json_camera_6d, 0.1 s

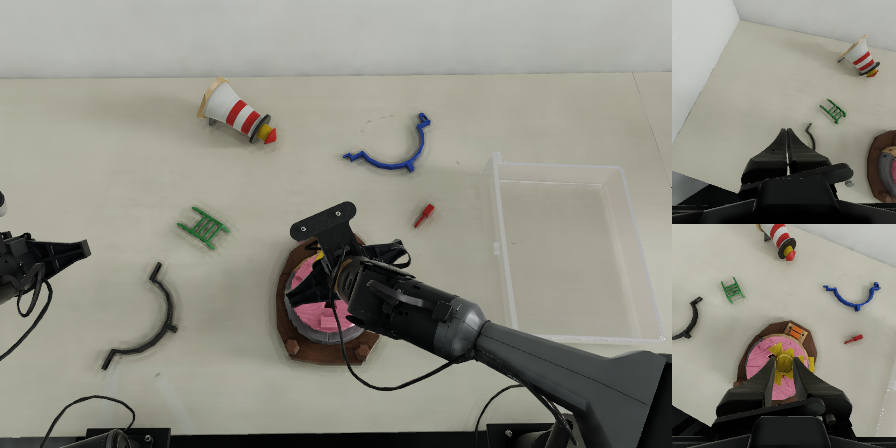R -1 57 716, -20 -6 98, 90 -40 16, 22. L -381 39 642, -18 -13 98, 96 -26 14, 0. Camera 834, 0 -42 -91
{"right": {"position": [-0.001, 0.057, 0.716], "rotation": [-0.384, -0.913, -0.139, 0.901, -0.403, 0.159], "gripper": 0.022}, "left": {"position": [-0.381, 0.039, 0.642], "rotation": [-0.233, -0.957, -0.174, 0.956, -0.258, 0.136], "gripper": 0.000}}

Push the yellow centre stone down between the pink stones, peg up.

{"right": {"position": [-0.005, 0.065, 0.717], "rotation": [-0.379, -0.912, -0.156, 0.899, -0.403, 0.170], "gripper": 0.009}, "left": {"position": [-0.382, 0.039, 0.642], "rotation": [-0.234, -0.957, -0.174, 0.956, -0.258, 0.136], "gripper": 0.000}}
